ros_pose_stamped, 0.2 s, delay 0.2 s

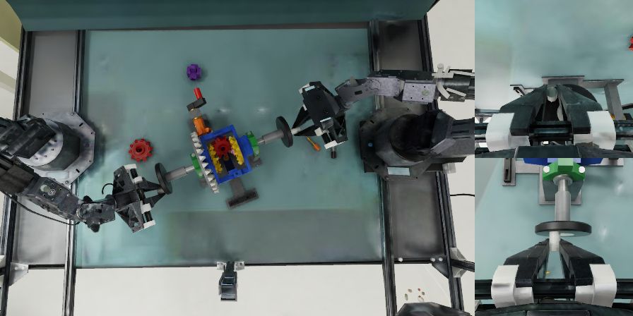R 20 -174 123, -22 55 -80, 93 37 0, 12. L -125 175 68, 21 -56 -80, 94 35 0, 12. Camera -161 -10 797, 16 -2 -99, -2 -100 2
right_pose: {position: {x: 0.0201, y: -0.1741, z: 0.1232}, orientation: {x: -0.532, y: -0.786, z: -0.176, w: 0.261}}
right_gripper: {position: 0.0122}
left_pose: {position: {x: -0.1252, y: 0.1751, z: 0.0680}, orientation: {x: 0.542, y: 0.779, z: -0.178, w: 0.260}}
left_gripper: {position: 0.0120}

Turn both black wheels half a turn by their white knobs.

right_pose: {position: {x: 0.0348, y: -0.1685, z: 0.1264}, orientation: {x: -0.534, y: -0.785, z: -0.180, w: 0.258}}
right_gripper: {position: 0.0101}
left_pose: {position: {x: -0.1328, y: 0.1723, z: 0.0849}, orientation: {x: 0.539, y: 0.780, z: -0.185, w: 0.259}}
left_gripper: {position: 0.0095}
